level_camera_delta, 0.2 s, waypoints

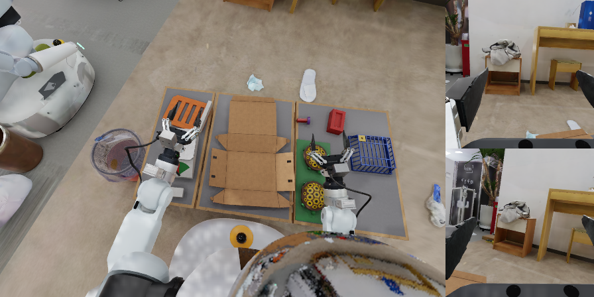R 352 644 306, -10 -34 94, 99 -15 5, 96. L -119 588 370, 32 -19 93, 94 -5 -34, 84. Camera 1183, -1 93 36, 100 1 0

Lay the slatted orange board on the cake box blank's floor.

L495511494489500505487
